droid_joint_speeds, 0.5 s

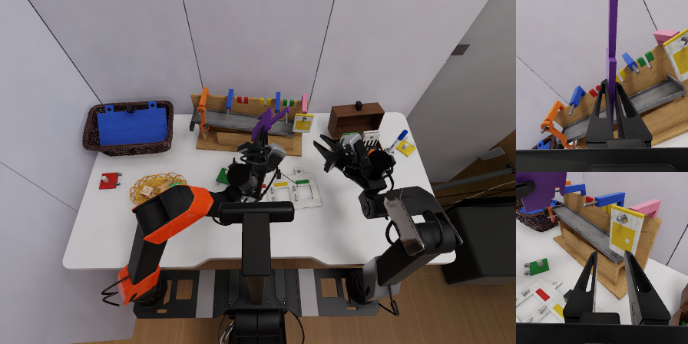R joints 7 95 -25 -72 35 0, 368 -188 200, 75 66 0, 66 -75 0, 27. L joints -59 117 -60 -76 44 50, 369 -22 250, 96 -21 16, -8 -81 -58, 6. Camera -113 -1 855, 50 -1 -87, -1 -100 0

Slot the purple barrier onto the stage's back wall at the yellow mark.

[0.00, 0.00, 0.00, 0.00, 0.00, 0.00, 0.71, 0.07, 0.17, -0.20, -0.04, 0.13, -0.96, 1.00]
